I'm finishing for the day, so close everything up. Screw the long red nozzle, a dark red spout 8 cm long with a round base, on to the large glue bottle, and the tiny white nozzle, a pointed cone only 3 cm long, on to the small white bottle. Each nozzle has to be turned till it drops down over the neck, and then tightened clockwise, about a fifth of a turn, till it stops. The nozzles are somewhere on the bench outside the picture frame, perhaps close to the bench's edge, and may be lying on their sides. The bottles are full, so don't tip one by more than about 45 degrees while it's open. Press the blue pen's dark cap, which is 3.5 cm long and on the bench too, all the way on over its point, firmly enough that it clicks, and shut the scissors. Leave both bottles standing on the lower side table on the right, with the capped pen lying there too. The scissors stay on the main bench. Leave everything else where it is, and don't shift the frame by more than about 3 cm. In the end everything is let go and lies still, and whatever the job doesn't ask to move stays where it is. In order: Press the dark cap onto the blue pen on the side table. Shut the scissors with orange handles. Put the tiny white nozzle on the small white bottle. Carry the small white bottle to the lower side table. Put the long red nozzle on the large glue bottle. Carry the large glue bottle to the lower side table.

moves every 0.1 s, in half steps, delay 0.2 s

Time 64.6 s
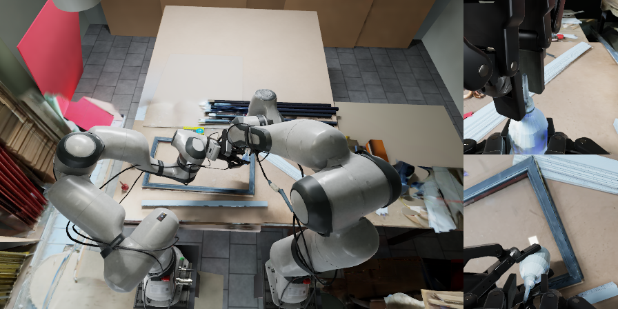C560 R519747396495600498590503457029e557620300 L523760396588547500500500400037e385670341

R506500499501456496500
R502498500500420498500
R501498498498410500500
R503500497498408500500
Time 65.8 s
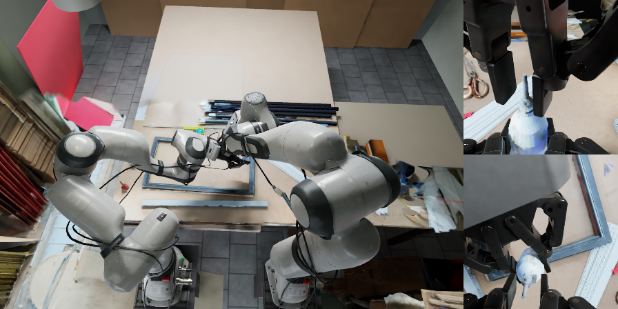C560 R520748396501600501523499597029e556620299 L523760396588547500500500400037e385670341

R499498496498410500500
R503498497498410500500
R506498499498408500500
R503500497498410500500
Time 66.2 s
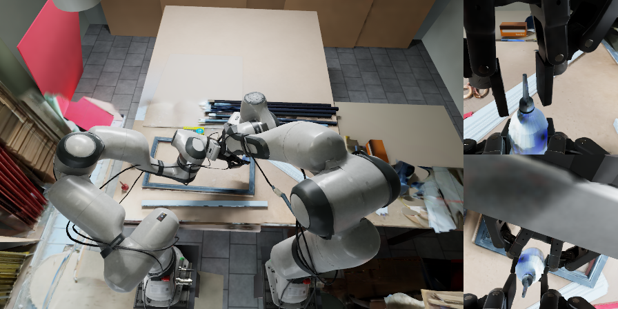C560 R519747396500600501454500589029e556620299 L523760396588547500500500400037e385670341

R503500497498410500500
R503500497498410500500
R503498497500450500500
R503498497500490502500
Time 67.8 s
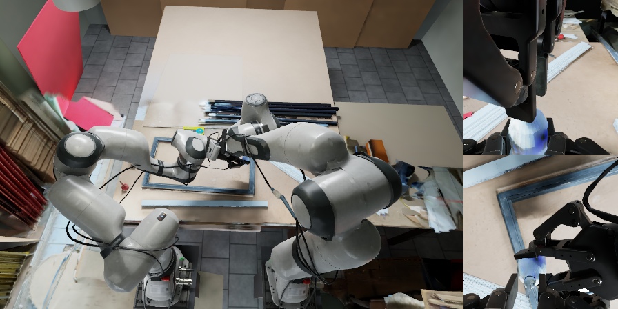C560 R519748395500600501406499534015e557620299 L523760396588547500500500400037e385670341

R500502500500500498489
R500500500500500500489
R500500500500500500489
hold
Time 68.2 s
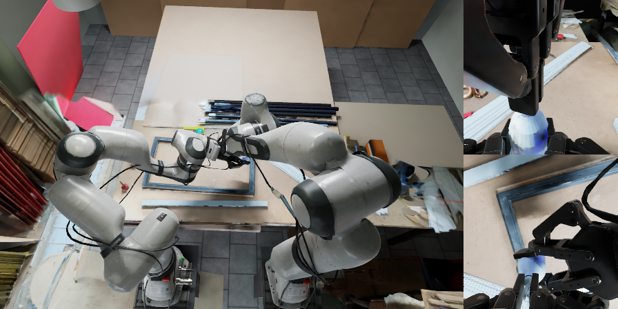C560 R519748395500600501406500534011e557620299 L523760396588547500500500400037e385671341

R500500500500530500490
R502502500500562500490
R500502500500570500490
R500504500500568500490
R500504500500568500490
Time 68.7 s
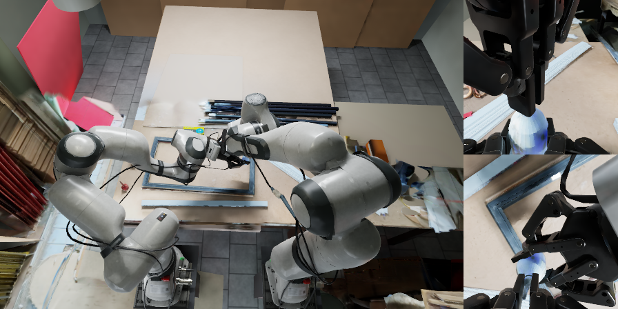C560 R519748395500600501424499565011e557620299 L523760396588547500500500400037e385670341

R500504500500570498490
R500504500500570498490
R500504500500568498490
R500504500500568500490
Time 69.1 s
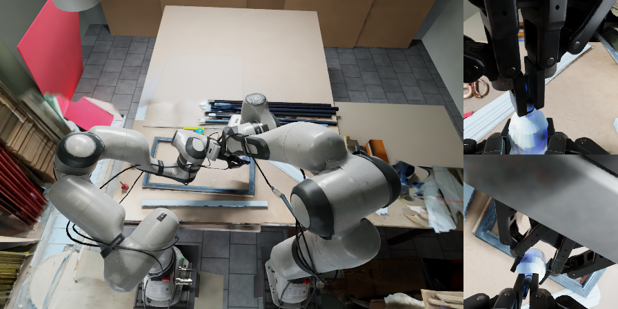C560 R519748395500600500468500595011e556620299 L523760396588547500500500400037e385670341

R502502500500570500490
R502502500500570500490
R502502500500570498490
R500502500500570498490
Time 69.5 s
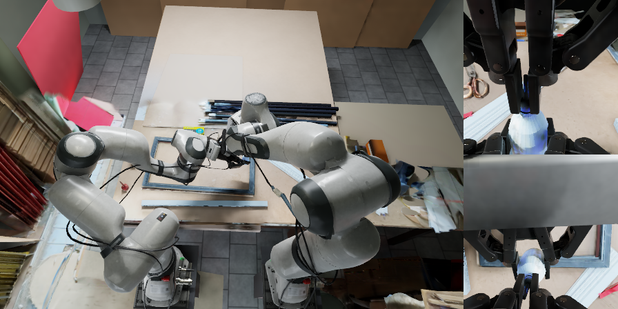C560 R519748395500600500521500598011e556620300 L523760396588547500500500400037e385670341

R500502500500568498490
R500504500500568500490
R502504500500570500490
R502506500500570500490
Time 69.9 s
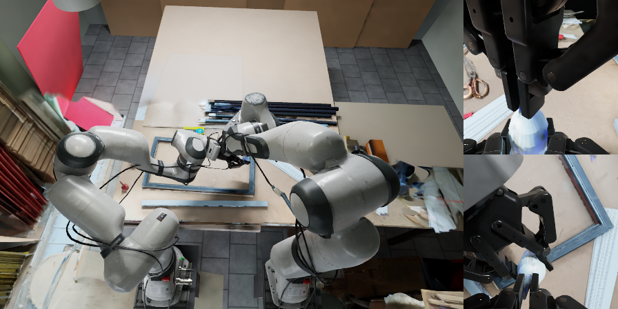C560 R519749395500600500568500573011e556620300 L523760396588547500500500400037e385670341

R502506500500568498490
R502506500500568500490
R502504500500570500490
R500500500500500500490
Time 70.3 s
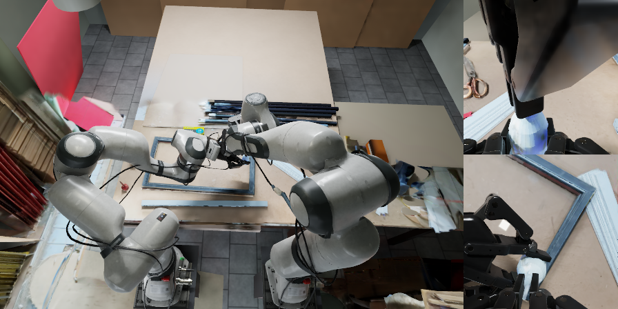C560 R519749395500600500596500529011e556620300 L523760396588547500500500400037e385671341

R500500500500500500490
R500500500499522502490
R500500500500508500490
hold
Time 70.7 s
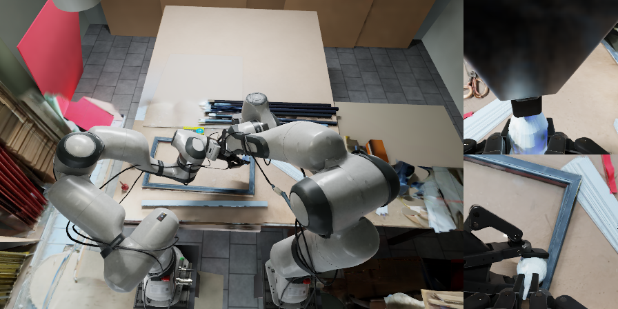C560 R519749395499600500599501514011e556620300 L523760396588547500500500400037e385671341

R500502500500518500490
R500502500500536500490
R500502500500522498490
hold
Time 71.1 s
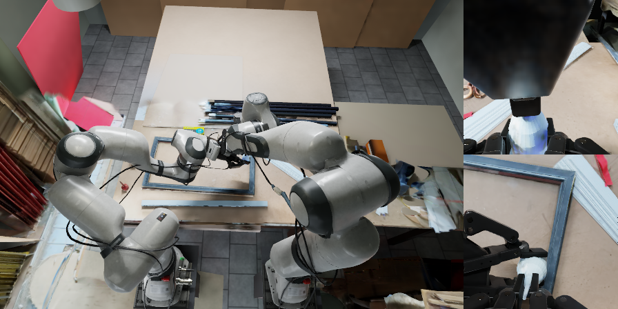C560 R519749395499600500600501501011e556620300 L523760396588547500500500400037e385671341

hold
hold
hold
R500502500500528500490
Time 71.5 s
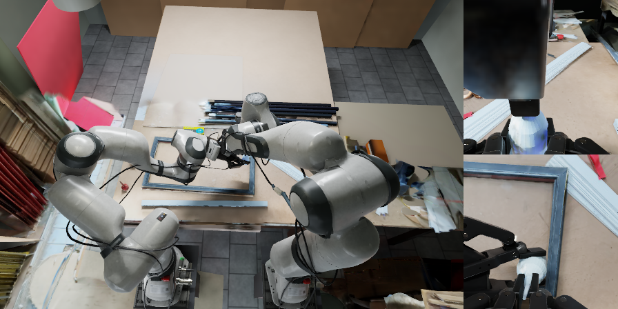C560 R519749395500600500600500500011e556620300 L523760396588547500500500400037e385671341

R500500500500554500490
R500500500500500500490
R500500500500500500490
R500500500500518500490
R500500500500508500490
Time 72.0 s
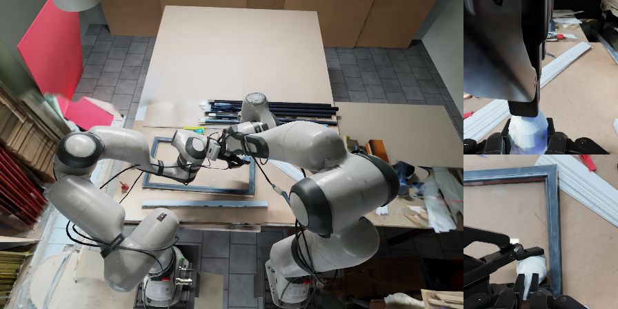C560 R519749395499600500598500482011e556620300 L523760396588547500500500400037e385670341

hold
R500500500500518500490
R500500500500536500490
R500500500500522500490
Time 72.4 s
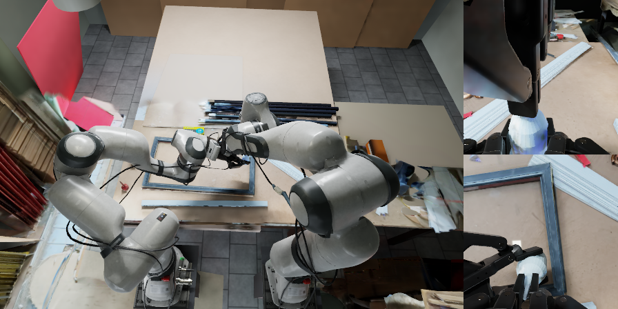C560 R519749395500600500597500474011e556620300 L523760396588547500500500400037e385670341

hold
hold
hold
R500496500
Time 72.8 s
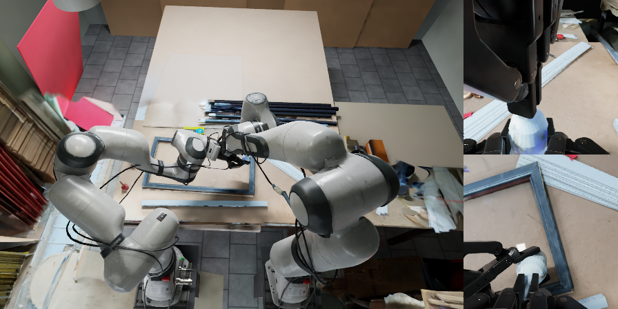C560 R519749395500600500594500465011e556620300 L523760396588547500500500400037e385670341

R500494500
R500492500
R500490498
R500488498
R500486500
R500500500
L498504500
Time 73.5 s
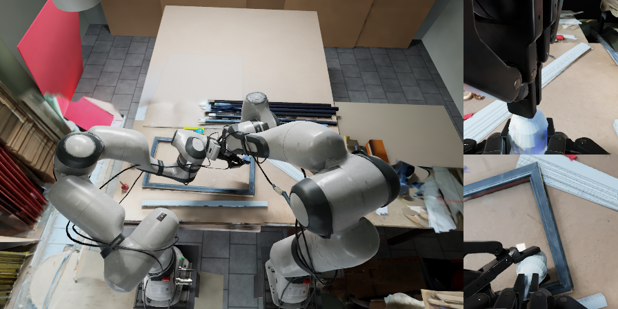C560 R519748395500600499594500465011e556620300 L523759396588547500500500400037e385670341

L499504502
R502496500
R502496500
R502496500
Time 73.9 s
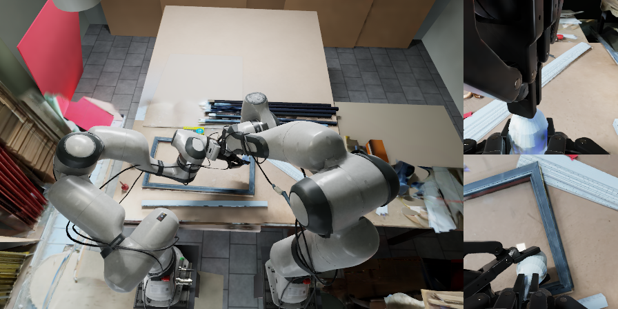C560 R519748395500600500594500465011e556620300 L523760396588547500500500400037e385670341

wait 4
R500498498500520500490
R500498498500540500490
R500500500500500500490
R500500500500500500490 L498504500
R500500500500512500490 L498504500
L498504500
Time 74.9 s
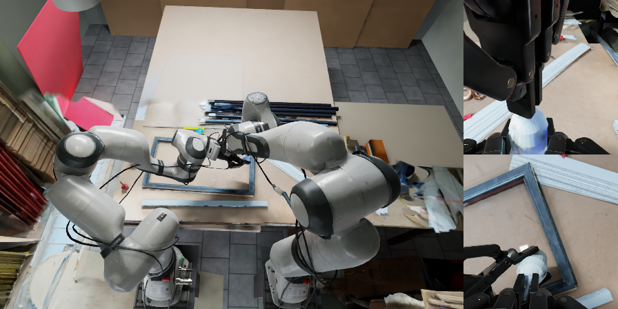C560 R520748395499600499589501454011e556620299 L523759396588547500500500400037e385670341

L499504502
L499504502
L499502502
L499502502
L499502502500500500514
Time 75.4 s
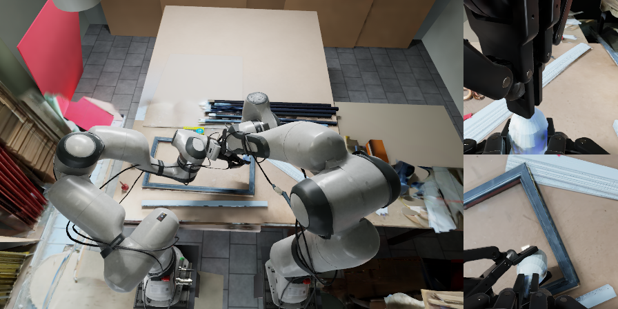C560 R520748395499600500588500452011e556620299 L523760396588547500500500400037e385670341

L499504502
L490498502500500500524
L487488499500500500518
R506506501 L468466495496500501516
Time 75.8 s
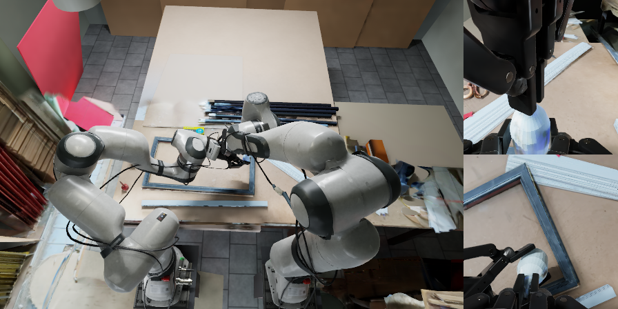C560 R520747395500600500588500452011e556620299 L522760396588547501500500400052e384669339

R512506499 L449454491494500501507
R514504499 L439448492494500501506
R527504492 L444462488487494505500
R540504487 L450476487481490506500
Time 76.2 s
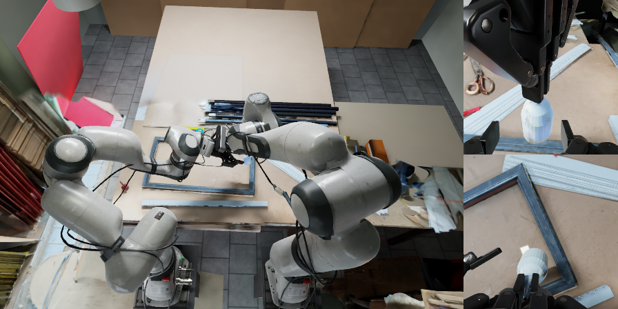C560 R522748395500600499587500451011e557620298 L513753397588548500502498400068e382662332

R558508483 L453490484476488510500
R559508482 L451496485472486511500
R559508480 L451502483470484511500
R559508480 L455500484470482511500
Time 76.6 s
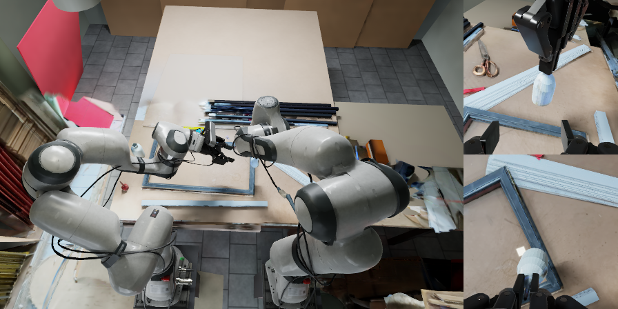C560 R532750391500600499587500451011e559619294 L501751395585553501513481403068e383652322

R559508480 L455502484472482513500
R561508482 L455504484472482513500
R562508484 L455502484472480511500
R564508483 L455502484472480511500
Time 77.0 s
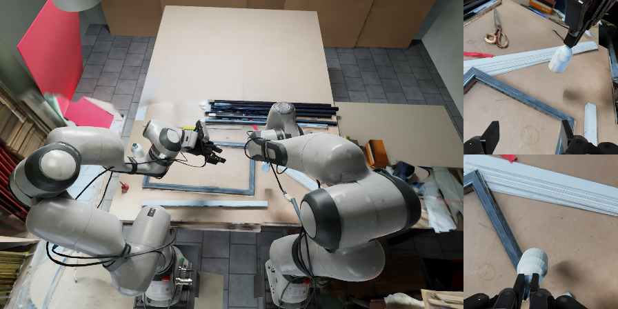C560 R545751387500600499587500451011e561619290 L491752393579561501529463412068e388642314

R564510485 L453504482472480511500
R564508485 L453504484472480513500
R563508489 L456504486474478512500
R564508491 L455504484474476512500
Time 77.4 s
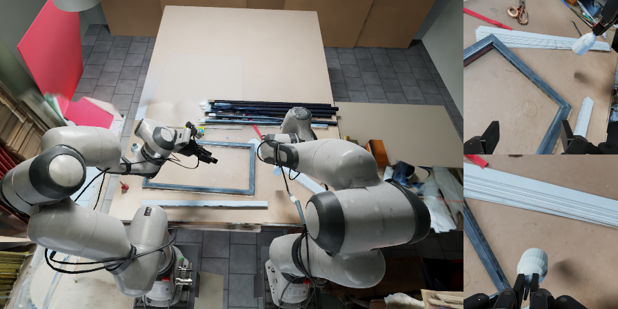C560 R558753384500600499587500451011e563618287 L481753391574567501546449428068e395634308

R565508495 L455506482474476510492
R565508495 L455504484474478510492
R565508495 L456504486474476512485
R566510493 L456504486474476512491
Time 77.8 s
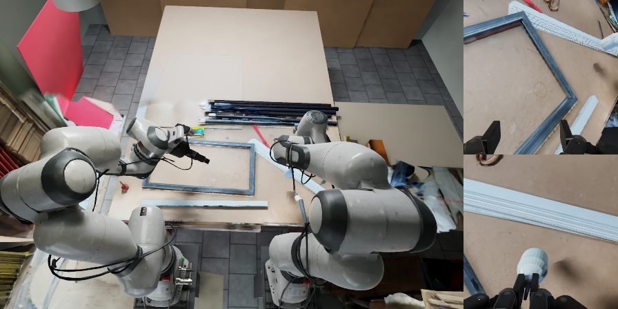C560 R572754382500600500587500451011e565618286 L470755389569573501562442448060e404628303

R568508490 L455506484476476512488
R567506489 L455506484476474512500
R560504486 L458504485480476511500
R548504487 L465506483481482508500
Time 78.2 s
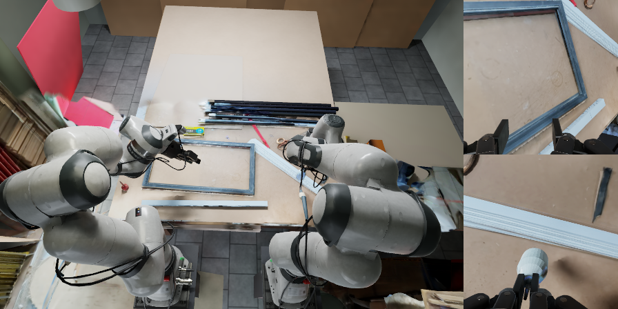C560 R586756380500600500587500451011e567618286 L460756388562578501576440473046e411624299

R539502489498500500490 L473504488485484508500
R521502495 L486504491491492504500
R519502495 L492502492493494504500
R519502495 L489504490493492504500
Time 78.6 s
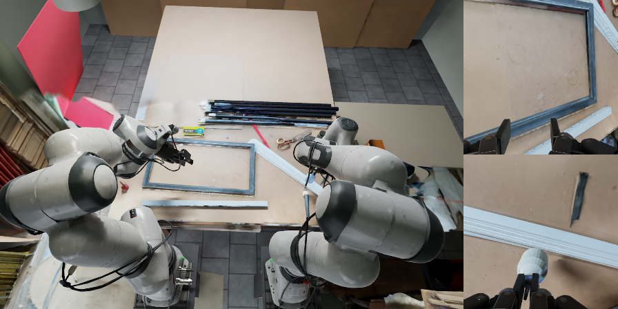C560 R594756377499600499587500451011e568619286 L454756386558581501581442487046e414623297

R523500493 L486504491493492506500
R517500494 L488504491493494504500
R514500497 L492504492493494504500
R515500494 L492504494495494503500
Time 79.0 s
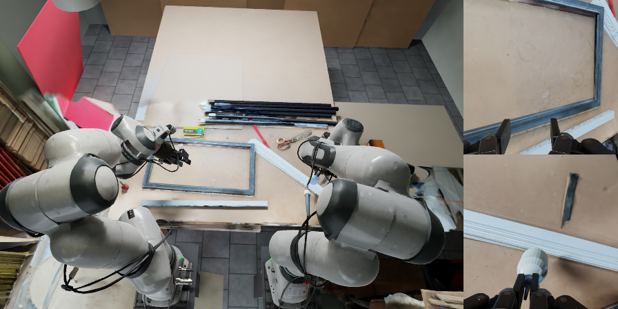C560 R598756376499600499587500451011e568619286 L451757386556583501583444495046e415622296

R515500494 L492502494495496503500
R513500495 L492504492495496503500
R508500498 L496502493
L501502494
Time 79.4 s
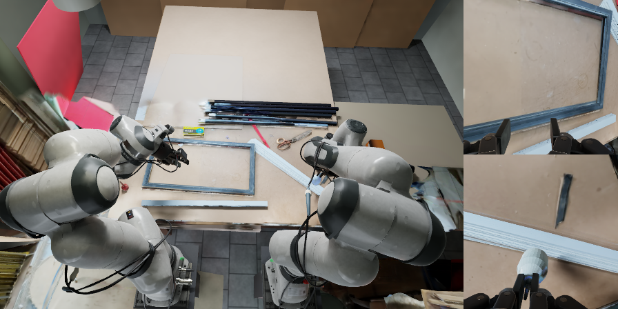C560 R600756375499600499587500451011e569619286 L449757385555584501584445500046e416622296

L503502493
L503502493
L503502493
L501502494
hold
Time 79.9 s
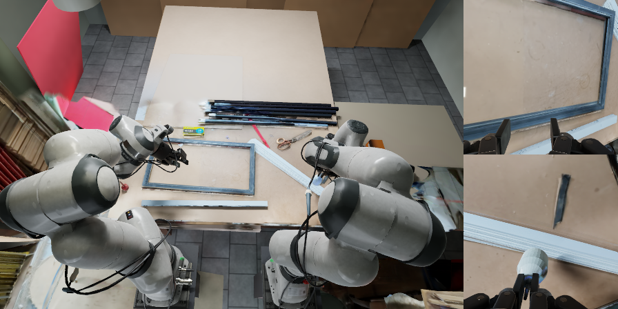C560 R601756375499600499587500451011e569619286 L449757385554584501584446500046e416622296

hold
R526500488 L480502494491488504500
R550500476 L459506491484474510500
R566500466 L448506489482470512500
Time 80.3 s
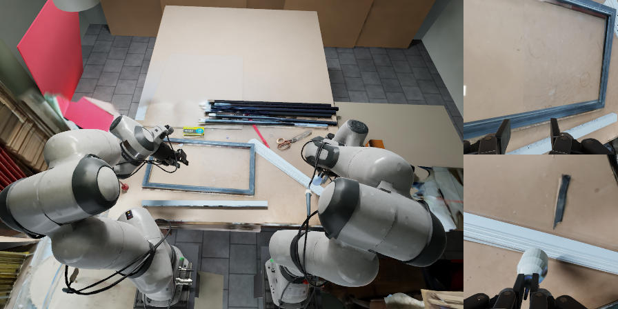C560 R602756374499600499587500451011e569619286 L448757384553585500584447505046e416622295

R560498468 L452506489482470510500
R554498469 L453506490484470512500
R558500466 L451506491484470512500
R558500468 L451504491484468512500
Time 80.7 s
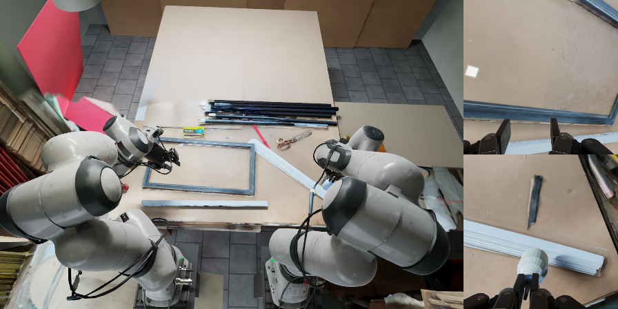C560 R615756367499600499587500451011e571619284 L436759382546589500584456532046e418621293

R559500470 L451506491484468512500
R562500473 L453506490486470511500
R564500475 L453506492488470511500
R566500476 L451506491489468513500
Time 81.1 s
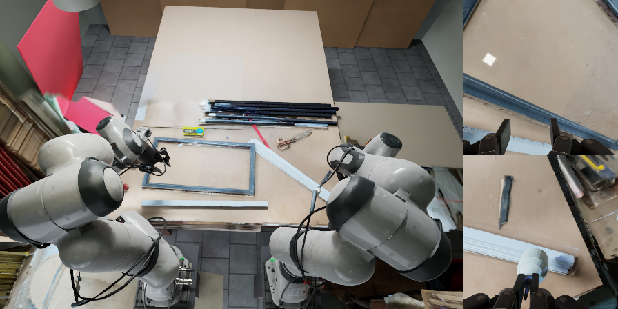C560 R628756361499600499587500451011e572619285 L426760380539592500577468556046e419621292

R565500479 L451506491489468513500
R563502479 L453506490489468513500
R563502481 L451506491491466512500
R563502481 L451506493491466512500
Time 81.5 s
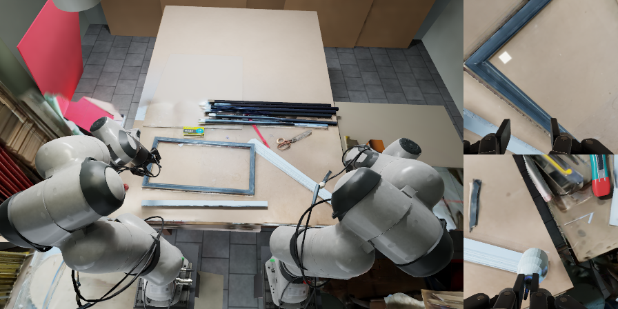C560 R642756356500600499587500451011e575619288 L416761378531595500562480576046e420620291

R563504481 L451506493491468512500
R559512482 L451508493493468512500e494502499
R558520483 L451506493493466512500e489502496
R552532486 L451506491494466510500
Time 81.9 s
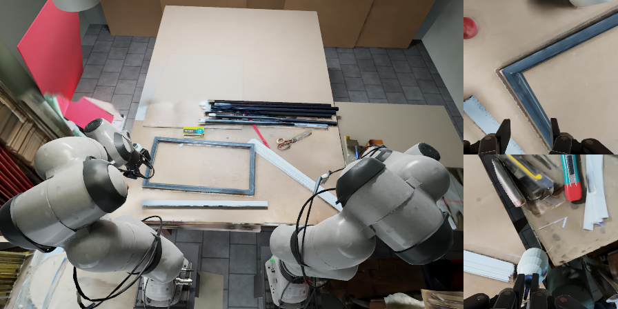C560 R655757351500600499587500451011e579621295 L405763376522598499542491590046e421620292

R548538487 L451504493494466512500
R539548491 L451506493495466513500
R534552494 L453506492495466513500e494502501
R522558497 L453506492498468511500e489502498
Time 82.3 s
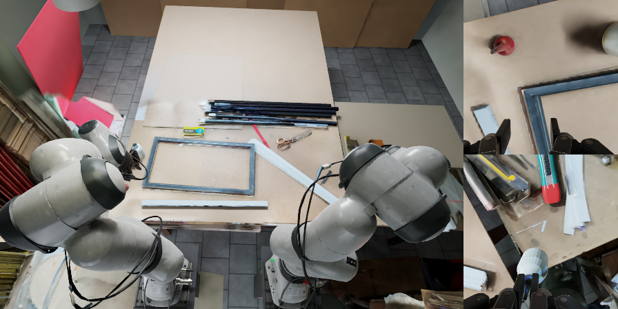C560 R665765348500600498587499451011e584624306 L395764374514599499518498598046e420620292

R512552499 L455504494498470509500
R505536503502502500490 L472502496499480506500
R503524503 L475504498499484506500
R500520502 L475504498499482506500
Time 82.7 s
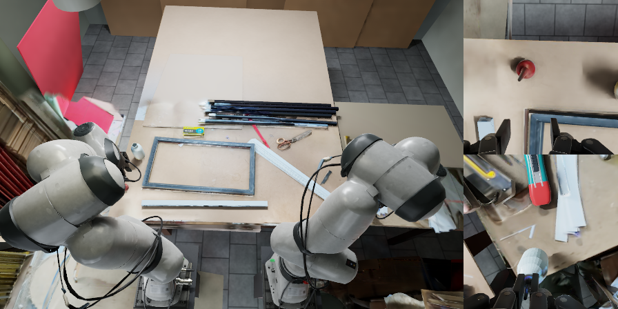C560 R668775347500600498587499451011e588629315 L386765372508600500497501600046e420621293

R500524500 L472504494499482506500e492502500
R500518502 L482502500501488506500e489502496
R501510504 L488500501501490504500
R500506502 L489502498500490502500
